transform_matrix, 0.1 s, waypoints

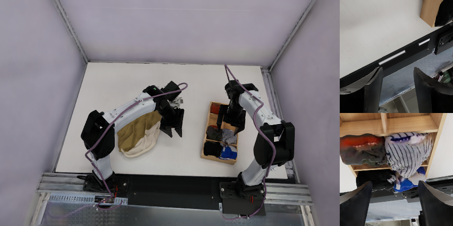R 249 -239 115, -5 -1 -100, -23 -97 2, 64. L 213 -2 145, -8 -43 -90, -13 -89 44, 40. Camera -168 7 973, 50 3 -87, 5 -100 0
right matrix: 0.973 -0.225 -0.047 0.249 -0.226 -0.974 -0.012 -0.239 -0.043 0.022 -0.999 0.115; gripper: 0.064
left matrix: 0.988 -0.133 -0.083 0.213 -0.156 -0.887 -0.434 -0.002 -0.016 0.442 -0.897 0.145; gripper: 0.040

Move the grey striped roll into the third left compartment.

right matrix: 0.983 -0.181 -0.007 0.243 -0.181 -0.983 -0.003 -0.265 -0.006 0.004 -1.000 0.093; gripper: 0.071
left matrix: 0.987 -0.140 -0.080 0.213 -0.161 -0.890 -0.427 -0.002 -0.011 0.434 -0.901 0.145
